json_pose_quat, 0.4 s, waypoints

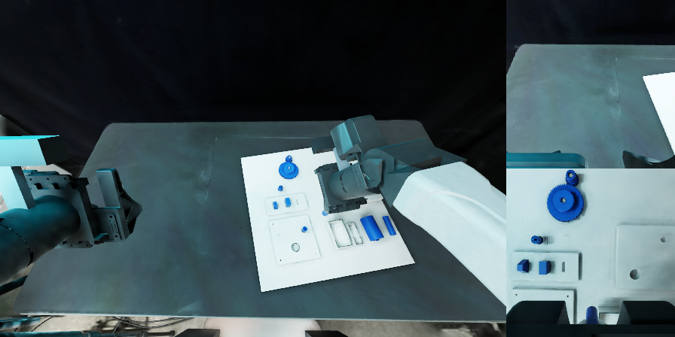R 390 -157 92, 29 7 -96, 19 -98 -1, 13. L 338 258 233, 75 2 -67, 2 -100 -1, 74. Camera 232 14 552, 51 3 -86, 1 -100 -2
{"right": {"position": [0.390, -0.157, 0.092], "rotation": [0.019, -0.985, -0.093, -0.147], "gripper": 0.013}, "left": {"position": [0.338, 0.258, 0.233], "rotation": [0.008, -0.913, -0.009, -0.409], "gripper": 0.074}}

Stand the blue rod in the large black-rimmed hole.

{"right": {"position": [0.322, -0.092, 0.093], "rotation": [0.021, -0.983, -0.078, -0.164], "gripper": 0.000}, "left": {"rotation": [0.007, -0.913, -0.009, -0.408]}}
